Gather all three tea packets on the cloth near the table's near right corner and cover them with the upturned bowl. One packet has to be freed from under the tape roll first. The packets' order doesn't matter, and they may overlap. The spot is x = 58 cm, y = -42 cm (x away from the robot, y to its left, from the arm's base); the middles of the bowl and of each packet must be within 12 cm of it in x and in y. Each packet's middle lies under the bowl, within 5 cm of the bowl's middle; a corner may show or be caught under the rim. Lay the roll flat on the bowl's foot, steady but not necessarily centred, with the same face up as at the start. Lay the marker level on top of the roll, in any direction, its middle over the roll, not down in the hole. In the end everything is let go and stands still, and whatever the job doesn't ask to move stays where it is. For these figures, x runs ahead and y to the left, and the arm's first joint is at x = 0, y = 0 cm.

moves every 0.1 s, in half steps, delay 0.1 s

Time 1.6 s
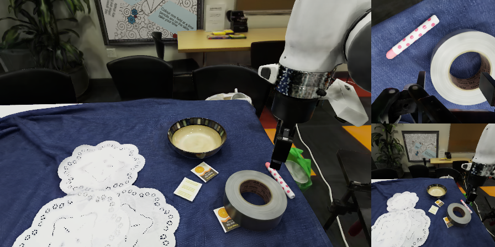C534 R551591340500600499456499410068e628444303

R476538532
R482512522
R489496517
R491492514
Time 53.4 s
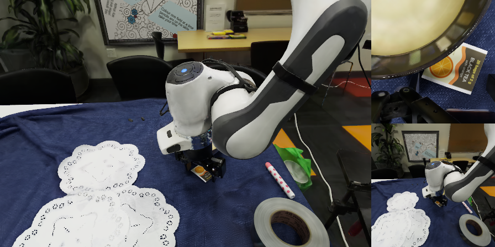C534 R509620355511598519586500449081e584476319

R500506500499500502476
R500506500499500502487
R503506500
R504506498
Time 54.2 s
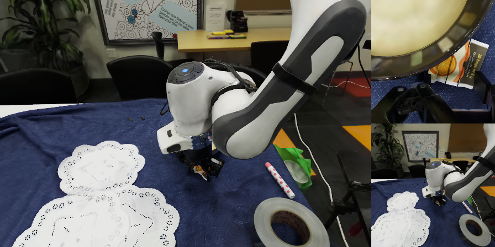C534 R509621355510598519586501449055e584476319

R503504497
R503502497
R504494493
R503484487
R503478484500500500481
R505472481500500500481
R505468481501500498463
R507468482501502498474
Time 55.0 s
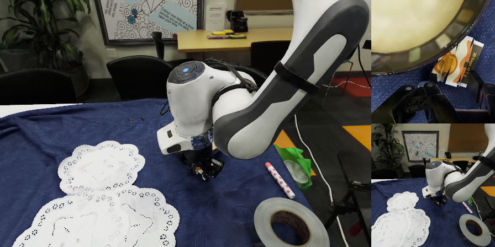C534 R509620354510598518586501450038e584476319

R506470487501502498467
R505468491501502498477
R504470493501502498486
R504470495501502498487
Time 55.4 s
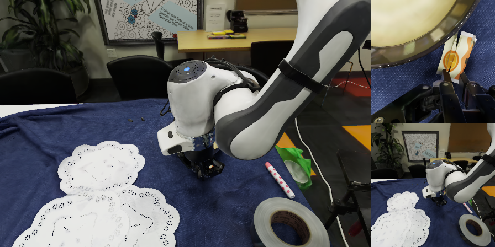C534 R509619353510598518587500450014e585475318

R503472497501502498487
R503472497
R503472497
R503472497
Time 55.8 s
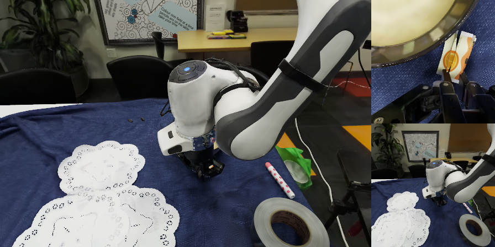C534 R509619352510598518587500450013e585474318

R503474497
R503480497
R503488497
R501496496
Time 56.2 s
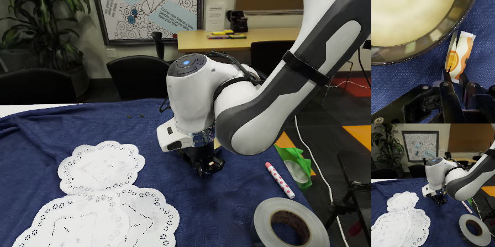C534 R510616352511598519586500450013e586473317

hold
R500504500
R500504503
R499504504
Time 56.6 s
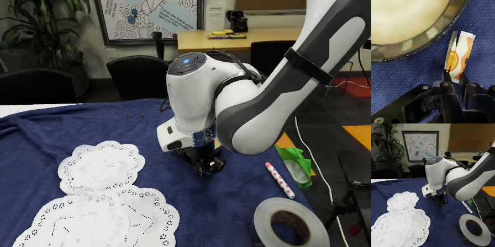C534 R510615352511598518586500449013e587472317

R498504506
R498502506
R497502503
R497502503
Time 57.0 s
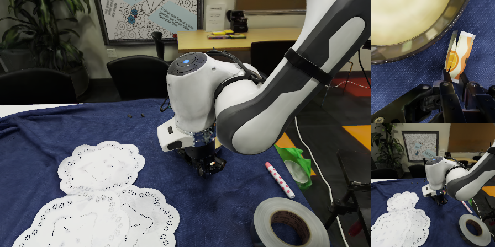C534 R510615352511598518586500449013e587472317

R496502502
R496502502
R496502502
R496502502
R494502501
R494502501
R494502501
R496504502
R496504502
R497504500
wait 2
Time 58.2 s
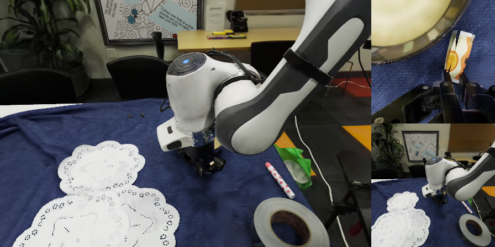C534 R510616352511598519586500449013e586472317

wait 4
R501472498
R501444498
R504398495
R509358492
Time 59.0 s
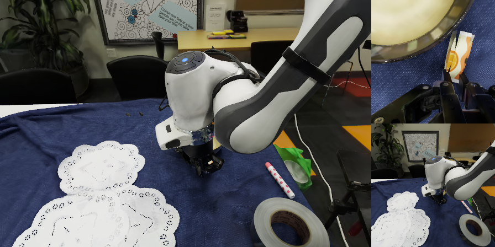C534 R508614352510598519586501449013e587471317

R531362531498512499490
R553384567498524499490
R576432612496534499490
R588472641496540499490
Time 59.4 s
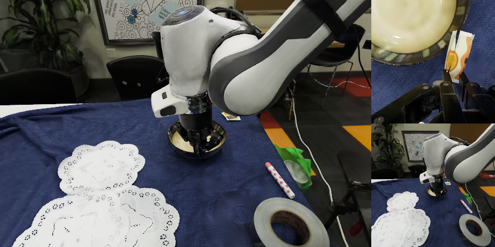C534 R508596358510598519582503442013e594464316

R591498653494544498490
R584506653493546499490
R571506650494546501490
R564508649494544501490
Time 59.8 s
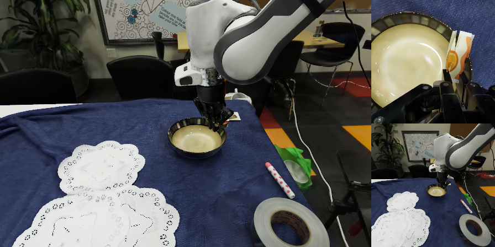C534 R521594382512598514566503425013e598464323

R558508649494544501490
R557510651494546501490
R555512652494546501490
R556512655494548501490
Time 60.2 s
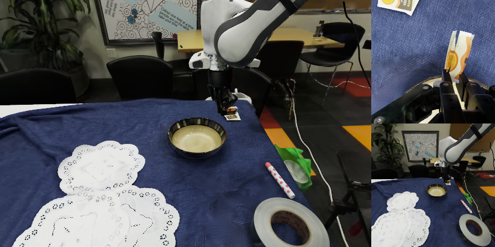C534 R531595406513599510546503411013e599469332

R549530642494542501490
R542546628494538501490
R529574597494526498490
R519594571495516496490
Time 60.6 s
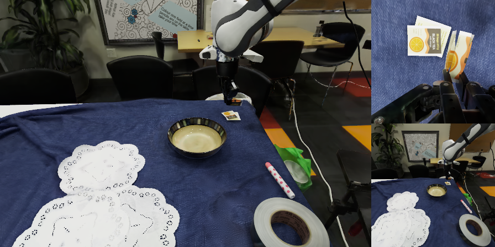C534 R539598427513599506528502404013e599477342

R510592545497508497490
R504580529497504497490
R499558520
R497542516
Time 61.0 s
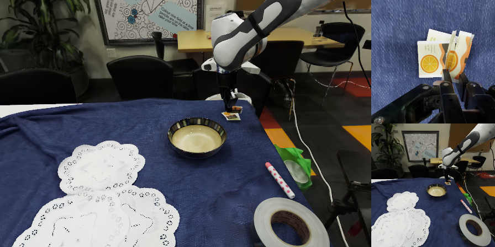C534 R542611433515599504524500403013e596488348

R497522513
R498510512
R501502511499504502540
R502502507499504502540
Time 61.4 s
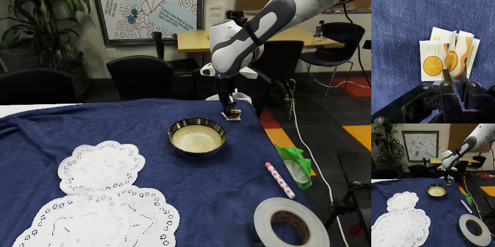C534 R541615434515599504525500403013e595491349

R505504507499504502540
R506504505499504502540
R505504504499504502540
R502502501499502502539
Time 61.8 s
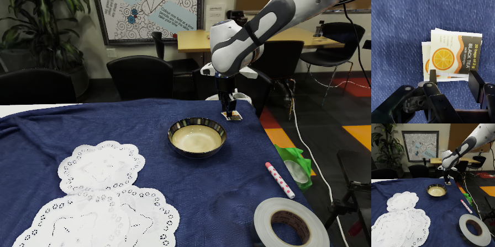C534 R542615435515599504524501403048e596492350

R497500497499502502529
R495500496499500502519
R497498497500500500509
R500500497
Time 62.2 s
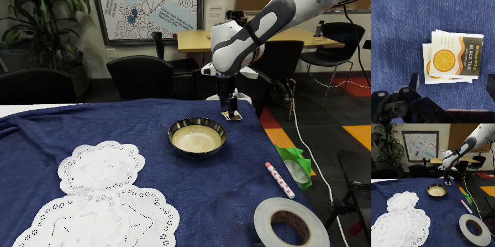C534 R542615435514599504523500403082e596492350

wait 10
R503476500
R503452500
R500418497
R499390492
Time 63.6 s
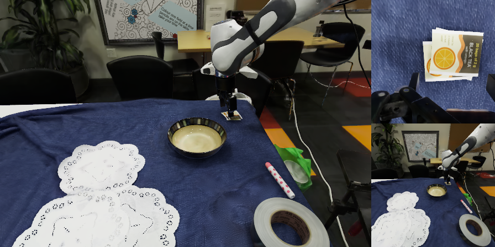C534 R541614436514599504523501403082e596491350

R489392478492510501468
R482406465485518503468
R467438449475534508471
R450464441467548514482
